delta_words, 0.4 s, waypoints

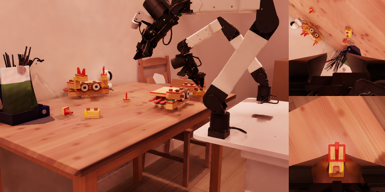R 314 270 1551, 46 86 20, 41 0 -91, 31. L -23 61 1019, -55 64 53, -20 52 -83, 45. Camera 334, 0 21 98, 100 0 0

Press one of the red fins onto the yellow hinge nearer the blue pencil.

R left 2 down 9 tipaway 0 close 12 L right 0 open 1
